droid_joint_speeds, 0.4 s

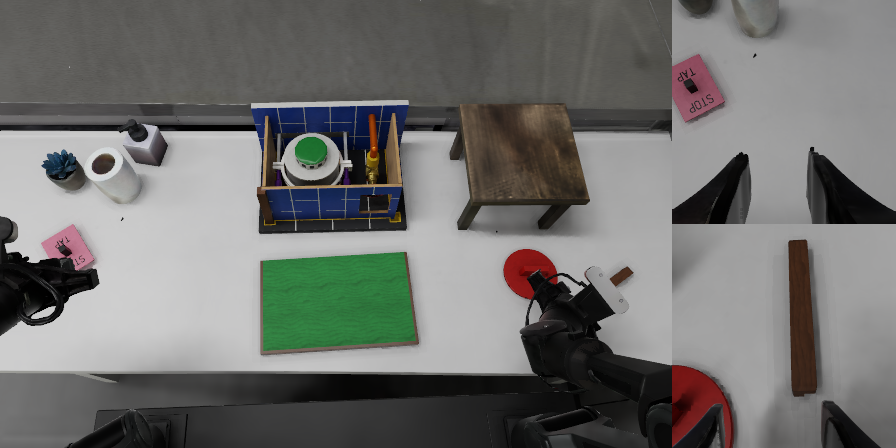R joints 12 81 -8 85 -42 -20, 208 -401 62, 45 -58 -68, -84 -53 -11, 41. L joints 28 49 -53 -16 65 25, 208 359 283, 59 8 -80, 12 -99 -1, 28. Camera 3 5 849, 42 -1 -91, -2 -100 0

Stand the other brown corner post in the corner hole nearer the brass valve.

[0.01, 0.03, 0.00, 0.01, -0.01, -0.01, 0.56, 0.00, 0.00, 0.00, 0.00, 0.00, 0.00, 0.71]
